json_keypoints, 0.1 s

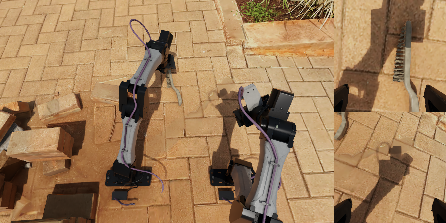R 215 -249 284, 72 8 -69, 35 -90 26, 82. L 521 82 151, 40 2 -92, 17 -98 5, 76. Camera -170 34 966, 47 2 -88, 0 -100 -2
{"right": {"points": [129.0, -259.0, 367.5, 196.8, -203.1, 271.2, 232.9, -294.6, 297.3]}, "left": {"points": [473.4, 80.2, 261.2, 529.0, 34.9, 153.7, 513.0, 129.5, 148.5]}}

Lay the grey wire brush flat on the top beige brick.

{"right": {"points": [123.9, -255.8, 364.2, 188.1, -197.1, 267.5, 227.2, -286.5, 291.4]}, "left": {"points": [483.7, 60.4, 226.0, 533.1, 19.5, 113.8, 519.7, 114.8, 114.4]}}
